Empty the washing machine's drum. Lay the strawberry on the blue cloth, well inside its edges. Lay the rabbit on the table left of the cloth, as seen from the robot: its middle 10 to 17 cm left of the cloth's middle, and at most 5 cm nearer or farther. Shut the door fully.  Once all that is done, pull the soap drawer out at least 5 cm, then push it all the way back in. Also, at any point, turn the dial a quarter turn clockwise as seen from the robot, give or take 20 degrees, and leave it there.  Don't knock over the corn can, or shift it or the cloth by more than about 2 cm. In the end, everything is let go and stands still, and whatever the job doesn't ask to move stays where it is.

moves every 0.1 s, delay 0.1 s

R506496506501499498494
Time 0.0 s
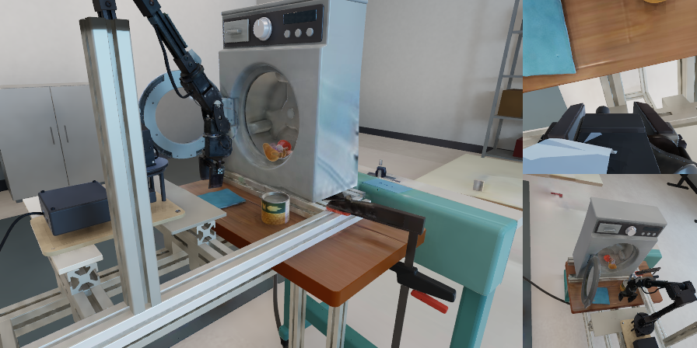C518 R473565422496600499453499588046

R512491513503498496494
R524482525506495493500
R533475534508493491500
R538471540509492489500
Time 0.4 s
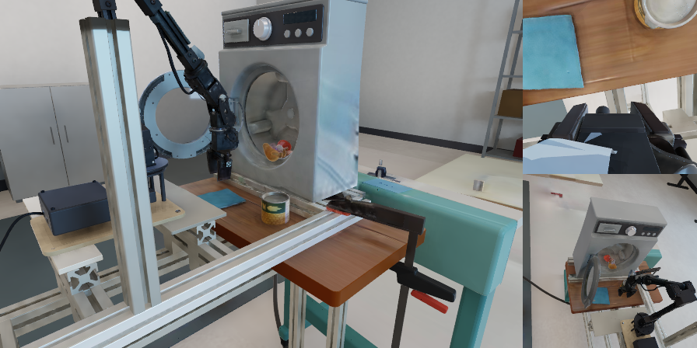C518 R482560431504600507449496586041

R538471540508491488500
R535476538508492489500
R532481535507492491500
R531488533506493491500
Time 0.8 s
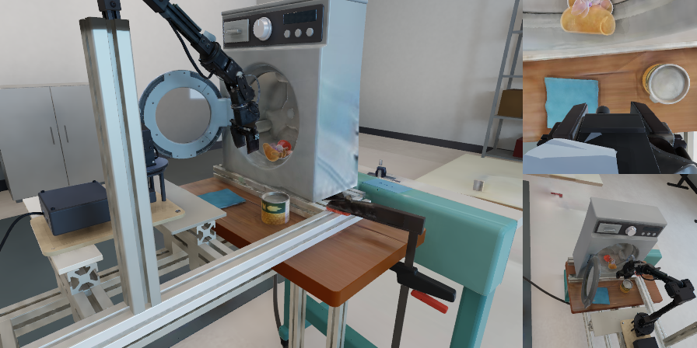C518 R496550446518597519439495579041

R531492533507494491500
R529499531506493491500
R529503531506494492500
R521504523504495494500
